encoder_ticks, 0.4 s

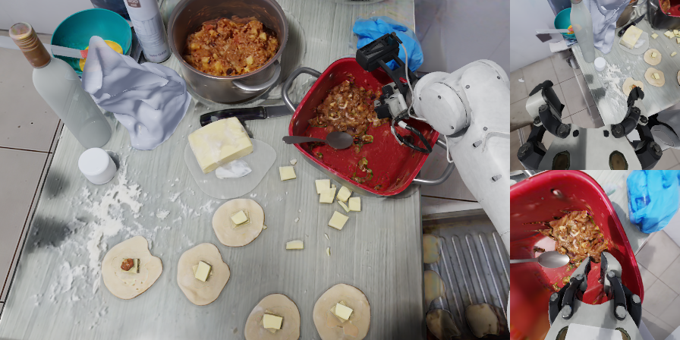R joints 11 -64 -1 -49 -5 -13 59, 675 -188 79, 47 26 -84, 60 -79 10, 17. L joints 113 -29 -162 -118 -8 -18 -80, 355 440 260, 75 -31 -58, -40 -92 -3, 120. Camera 189 8 815, 39 5 -92, 12 -99 0
2176,1320,2031,1491,1992,1894,2719,17,3336,1713,202,704,1958,1840,1139,120

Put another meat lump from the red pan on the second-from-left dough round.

2200,1373,2040,1321,2005,2001,2760,15,3336,1713,202,704,1958,1840,1139,120
